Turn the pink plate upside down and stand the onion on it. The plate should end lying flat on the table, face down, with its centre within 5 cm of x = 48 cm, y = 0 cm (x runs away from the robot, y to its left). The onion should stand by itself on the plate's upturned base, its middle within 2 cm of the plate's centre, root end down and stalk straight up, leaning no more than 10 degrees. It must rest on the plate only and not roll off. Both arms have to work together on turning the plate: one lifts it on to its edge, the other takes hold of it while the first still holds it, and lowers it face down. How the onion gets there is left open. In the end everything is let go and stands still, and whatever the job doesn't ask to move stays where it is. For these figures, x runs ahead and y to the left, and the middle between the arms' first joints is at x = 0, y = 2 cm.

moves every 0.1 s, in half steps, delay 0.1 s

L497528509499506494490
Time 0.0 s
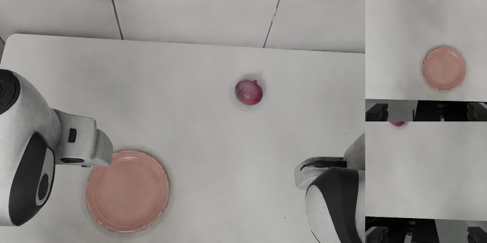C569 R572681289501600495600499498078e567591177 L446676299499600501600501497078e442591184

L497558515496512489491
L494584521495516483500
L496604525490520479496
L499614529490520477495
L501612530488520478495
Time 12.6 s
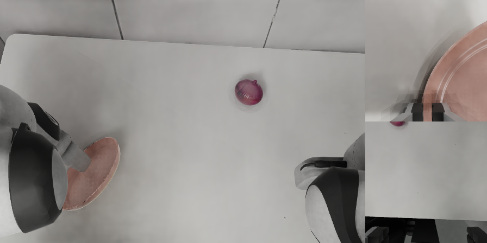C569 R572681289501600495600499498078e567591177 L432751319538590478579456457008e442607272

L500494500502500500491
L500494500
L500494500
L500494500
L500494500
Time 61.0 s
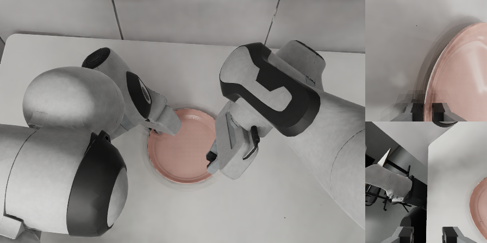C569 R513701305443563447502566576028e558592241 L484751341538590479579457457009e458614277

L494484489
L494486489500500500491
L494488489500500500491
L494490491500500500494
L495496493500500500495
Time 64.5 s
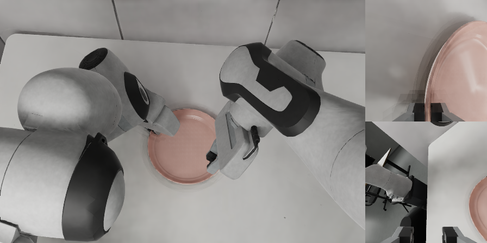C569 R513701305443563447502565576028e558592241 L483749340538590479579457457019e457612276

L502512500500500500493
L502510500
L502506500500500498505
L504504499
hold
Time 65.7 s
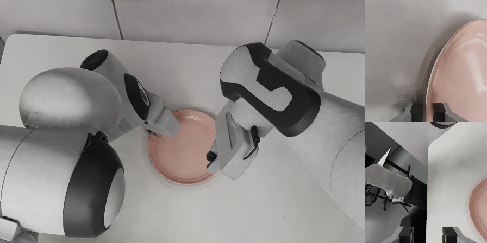C569 R513701305443563447502565576028e558592241 L483751340538590479579456457010e457613277

hold
L500500500
L500500500500500500490
L500500500500500500490
L498502500500500500494
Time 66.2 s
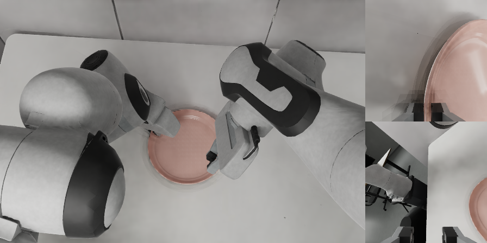C569 R513701305443563447502565576028e558592241 L483750340539590479579456457006e457613277

L498502498500500500494
L498502498500500500494
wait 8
L498490498
L498476498
L500462498
L500446498
L499436492487500506494
L498426486474500513494
L496426480463500519494
L496432480459500523494
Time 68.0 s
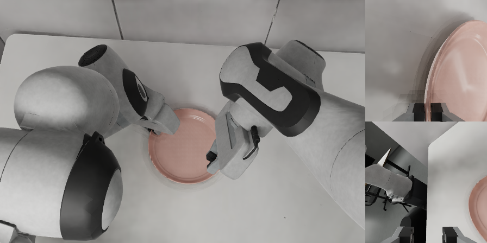C569 R513701305443563447502565576028e558592241 L483746339538588471580453462006e457612276

L496442478458500526495
L495450474458500526495
L495456474458500528495
L491462475456502528495
L491466475457502530495
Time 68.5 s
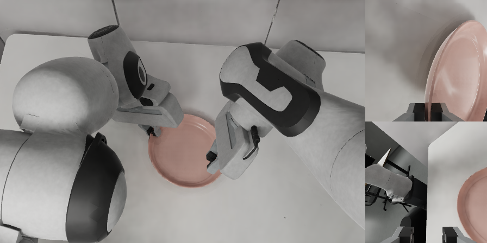C569 R513701305443563447502565576028e558592241 L483738333530580448585453475005e458612276

L490470477457502530495
L488472478457502530495
L488470478457504530495
L486470476457504532495
L486470476457504532495
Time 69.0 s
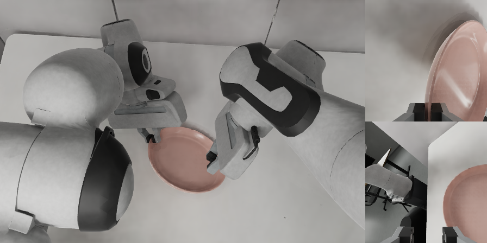C569 R513701305443563447502566576028e558592241 L483735327523565428589456489005e459617280

L486470476457504532495
L484468478457506532495
L484468478457506532495
L482470481457506534495
L483472483457508534495
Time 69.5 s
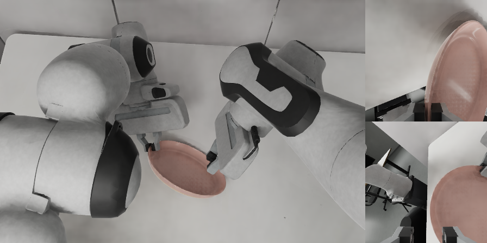C569 R513701305443563447502566576028e558592241 L482733321517545412594465501005e461625284

L481476485459508532495
L482478493470508528495
L483480495472508527495
L481478493470508528495
L481480495474508527495
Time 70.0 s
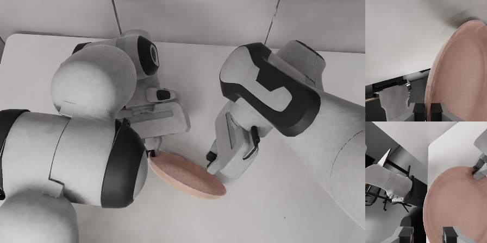C569 R513701305443563447502566576028e558592241 L482731317514526405596474507005e462633289

L481486495470508528495
L481490495465508531495
L484490499472508527495
L487494504482508524495
L489492508491508520495
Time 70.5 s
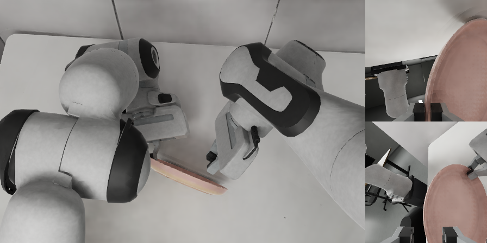C569 R513701305443563447502566576028e558592241 L481731314512510401598482510006e462640291

L492490510497506519495
L492488510499506518495
L491488508499506518495
L491490506500506514495
L491494504500506510495
